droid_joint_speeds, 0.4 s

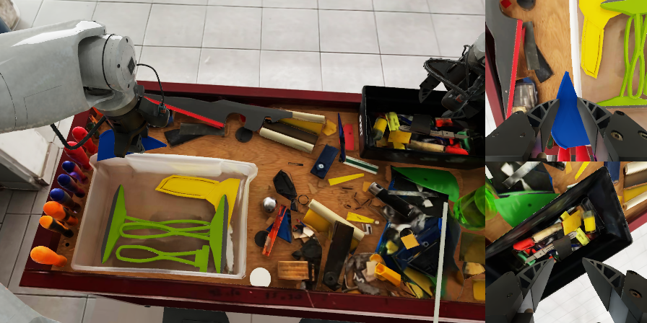R joints 11 -45 -24 -67 0 -35 68, 546 -294 127, 12 5 -99, 55 83 11, 51. L joints 140 41 -117 -95 -37 19 -55, 422 318 93, 3 0 -100, -100 5 -3, 38. Camera 87 79 745, 42 4 -90, 8 -100 0

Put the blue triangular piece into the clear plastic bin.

[0.00, 0.00, 0.00, 0.00, 0.00, 0.00, 0.00, 0.43, -0.14, -0.10, 0.05, -0.31, 0.05, 0.16, 0.10, 0.65]
